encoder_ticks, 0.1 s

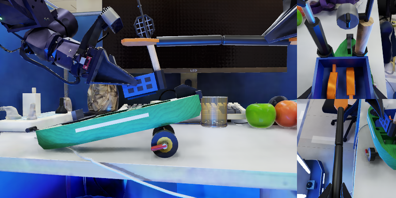R joints -2 81 63 -70 -56 -91, 246 -169 175, 3 83 -56, 100 -3 0, 11. L joints -20 111 75 -12 58 49, 383 16 128, 3 -93 -38, -100 -2 -4, 60. Camera -33 -16 111, 100 0 -4, 0 -100 0
2022,2968,2759,1251,1408,1008,11,1817,3306,2899,1907,2713,2605,60

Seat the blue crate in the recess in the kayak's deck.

2022,2968,2759,1251,1408,1008,0,1804,3306,2905,1952,2744,2597,19
